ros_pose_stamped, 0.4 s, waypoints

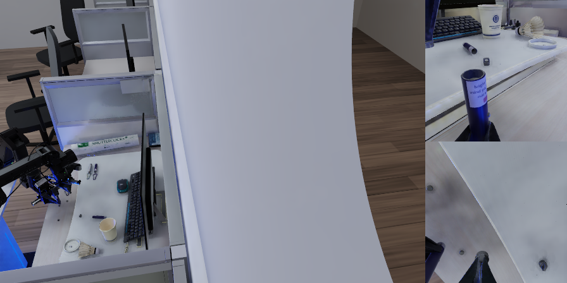R 395 -22 138, 8 7 -99, 89 -45 4, 3. L 327 -16 71, 71 -70 -6, -70 -71 1, 12. Camera 874 -1278 1305, 13 79 -60, 99 -16 0
right_pose: {position: {x: 0.3948, y: -0.0217, z: 0.1384}, orientation: {x: -0.851, y: -0.522, z: -0.055, w: 0.009}}
right_gripper: {position: 0.0027}
left_pose: {position: {x: 0.3274, y: -0.0156, z: 0.0709}, orientation: {x: 0.674, y: -0.276, z: 0.633, w: 0.263}}
left_gripper: {position: 0.0115}

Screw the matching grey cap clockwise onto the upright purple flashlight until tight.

right_pose: {position: {x: 0.3592, y: -0.0235, z: 0.1495}, orientation: {x: -0.877, y: -0.478, z: -0.041, w: 0.019}}
right_gripper: {position: 0.0000}
left_pose: {position: {x: 0.3273, y: -0.0156, z: 0.0710}, orientation: {x: 0.674, y: -0.276, z: 0.633, w: 0.263}}
left_gripper: {position: 0.0000}
